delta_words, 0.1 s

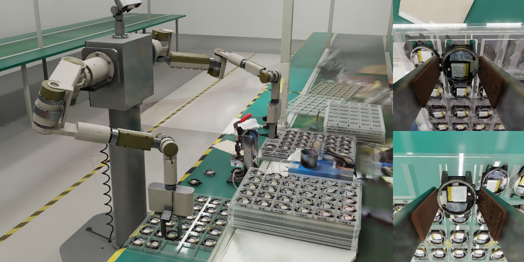R -82 832 1296, 0 100 0, -95 0 30, 48. L 379 791 2112, 0 100 -1, 35 0 94, 48. Camera 896, 0 34 94, 100 0 0

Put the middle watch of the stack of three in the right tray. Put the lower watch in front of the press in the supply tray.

R left 3 down 12 near 5 tipaway 0 close 12 L close 11
